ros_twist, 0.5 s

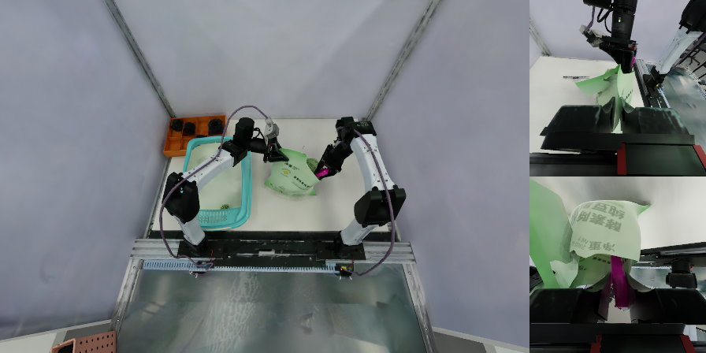R 260 -200 233, 1 38 -93, -49 -81 -33, 26. L 312 -66 280, -12 -98 -13, -98 10 16, 10. Camera -162 -7 970, 49 3 -87, 2 -100 -3

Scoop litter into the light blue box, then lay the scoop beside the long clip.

right_twist: {linear: {x: -0.002, y: -0.003, z: 0.012}, angular: {x: 0.00, y: 0.00, z: 0.00}}
right_gripper: {position: 0.025}
left_twist: {linear: {x: 0.000, y: 0.000, z: 0.000}, angular: {x: 0.00, y: 0.01, z: 0.00}}
left_gripper: {position: 0.000}
